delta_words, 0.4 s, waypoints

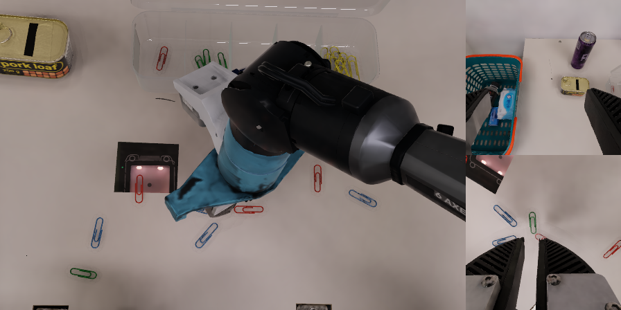R 50 650 188, -6 100 -2, 84 6 54, 13. L -303 360 203, -1 60 80, 100 -2 3, 94. Camera 699, 7 94 34, 100 -7 0

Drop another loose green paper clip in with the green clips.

R left 10 down 32 away 7 tipaway 0 close 1 L right 0
